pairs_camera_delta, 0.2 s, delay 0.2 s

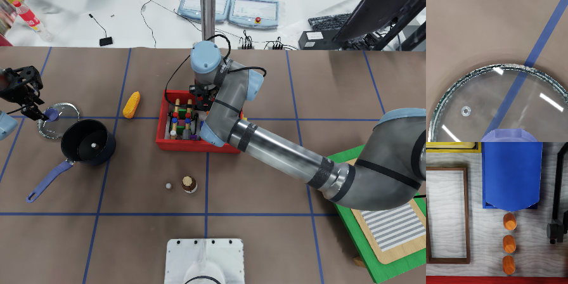R -20 -181 802, -1 10 99, -100 -4 0, 20. L -663 -122 784, -1 36 93, 49 81 -31, 76. Camera 788, 1 -36 -93

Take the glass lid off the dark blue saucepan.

R: position x=+2 y=+12 z=+30 rotation rx=-0.2 ry=+0.1 rz=+0.1 grip=-20 | L: position x=+0 y=+0 z=+0
